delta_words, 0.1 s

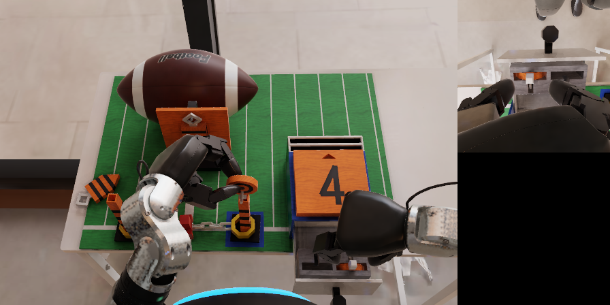R 145 660 216, -1 100 -7, -100 -1 5, 39, tips -14 60 130, -15 107 127, -48 44 59. L -25 577 297, 76 65 -8, 11 0 99, 9, tips 6 79 121, 8 95 127, 47 44 55. Camera 757, -5 85 52, 100 5 0

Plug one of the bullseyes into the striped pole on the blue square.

R right 5 down 2 tipaway 3 ccw 2 close 2i500500500m500500500 L right 0 close 9t500499500i500500500
